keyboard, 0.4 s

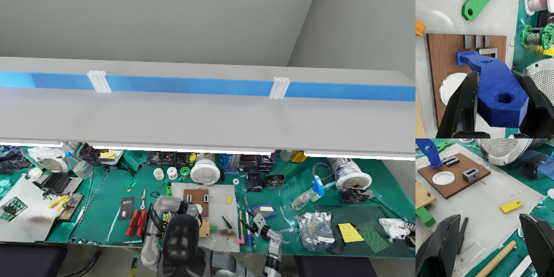R 219 937 253, -67 37 64, 69 0 72, 52. L -97 972 314, -26 71 65, 1 -67 74, 27. Camera 1090, 2 76 64, 100 -2 0

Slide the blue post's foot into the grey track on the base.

L> f6 w2 i1 l1 x27
